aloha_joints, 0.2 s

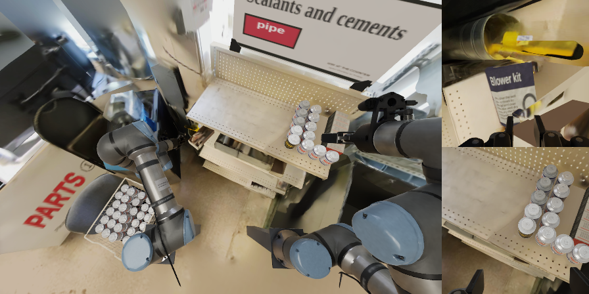R joints -71 -53 -113 -78 82 15, 368 -359 409, 47 1 -88, 2 -100 0, 88. L joints -62 -164 -102 20 50 -34, 680 325 -264, 58 -42 -70, 57 -42 71, 25. Camera 120 2 874, 41 2 -91, 3 -100 -1
[-1.076, -2.868, -1.780, 0.344, 0.876, -0.597, 0.28, -1.246, -0.920, -1.964, -1.361, 1.431, 0.266, 1.00]

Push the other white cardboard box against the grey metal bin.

[-1.186, -2.923, -1.619, 0.308, 0.926, -0.722, 0.28, -1.246, -0.920, -1.964, -1.361, 1.431, 0.266, 1.00]
